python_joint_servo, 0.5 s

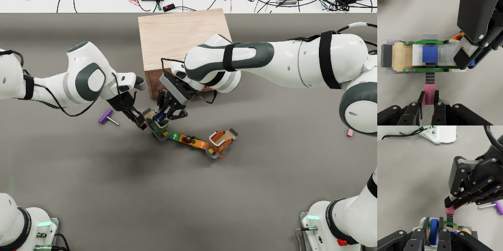R joints 20 34 30 -105 45 134 -121, 356 69 140, -43 61 -67, 76 65 10, 17. L joints 9 17 -46 -134 -32 139 34, 341 143 109, -34 -41 -85, -60 -60 53, 17. Camera -60 -3 1028, 40 -3 -92, -3 -100 2
right.servo_j([0.346, 0.602, 0.521, -1.824, 0.790, 2.346, -2.116])
right.gripper.move(0.017)
left.servo_j([0.162, 0.294, -0.799, -2.333, -0.555, 2.426, 0.586])
left.gripper.move(0.017)

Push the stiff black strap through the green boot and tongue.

right.servo_j([0.340, 0.586, 0.521, -1.841, 0.796, 2.359, -2.125])
left.servo_j([0.160, 0.290, -0.800, -2.340, -0.556, 2.437, 0.586])
left.gripper.move(0.000)
